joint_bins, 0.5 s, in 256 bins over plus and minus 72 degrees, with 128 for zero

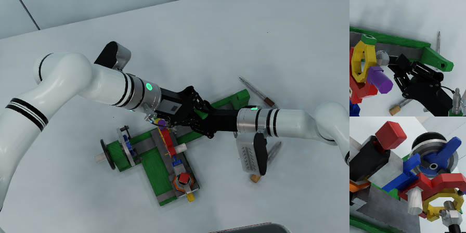R joints 15 109 -109 -58 -72 -46 21, 363 -45 100, 39 78 -49, 70 10 71, 13. L joints -67 -91 130 57 65 63 -230, 337 -64 221, -15 -66 -74, 42 -71 56, 15. Camera 112 49 1063, 26 -7 -96, -26 -97 0

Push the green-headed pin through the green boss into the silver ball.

128 129 127 127 127 130 129 0 128 128 128 128 128 128 128 0
